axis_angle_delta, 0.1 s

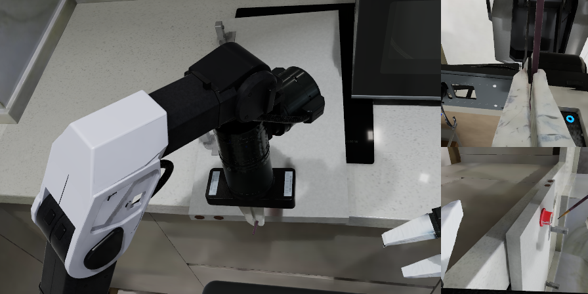R 233 -88 57, -20 92 -35, 9 37 93, 100. L 241 104 141, -13 0 -99, 3 -100 0, 4. Camera -13 12 696, 54 24 -81, 14 -97 -19

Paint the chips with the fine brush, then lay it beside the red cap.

right rotation: -0.10 0.89 -0.45 0.1; gripper: 10.1
left position: 0.0 0.0 -0.5; rotation: -0.28 0.72 0.63 0.1; gripper: 0.0
